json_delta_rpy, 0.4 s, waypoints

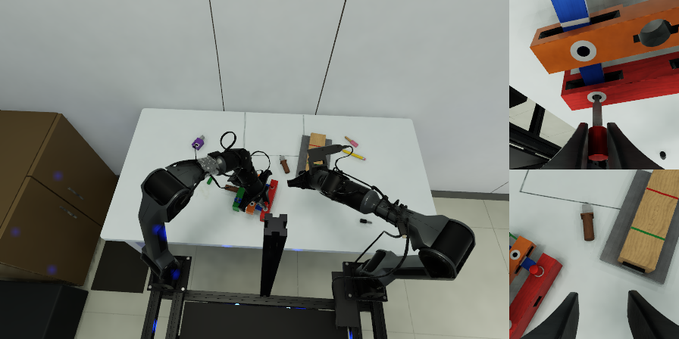R 273 -123 192, 55 14 -82, 24 -97 0, 37. L 215 13 95, -26 -42 -87, 85 -52 0, 14. Camera -179 21 1016, 49 3 -87, 4 -100 -1

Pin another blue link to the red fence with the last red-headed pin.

{"right": {"position": {"x": 0.0, "y": 0.0, "z": -0.1}}, "left": {"position": {"x": 0.2, "y": 0.0, "z": -11.5}, "rotation": {"roll": 0.0, "pitch": 0.0, "yaw": 0.2}, "grip": 0.12}}
